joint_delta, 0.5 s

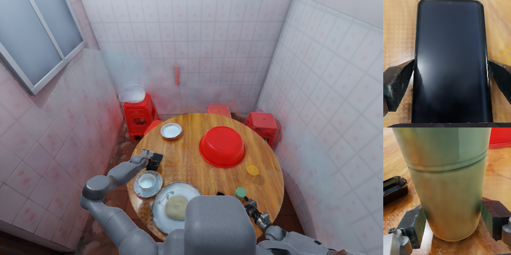R joints -82 11 -8 112 50 28 13, 395 -242 29, 81 47 -34, 50 -87 1, 60. L joints -31 -40 96 -71 -103 19 -1, 666 374 12, 56 -14 -81, -23 -97 0, 80. Camera -75 57 1192, 69 2 -72, 3 -100 0

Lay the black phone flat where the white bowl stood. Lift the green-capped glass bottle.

R499476509522515496500459 L498494496498495507492459
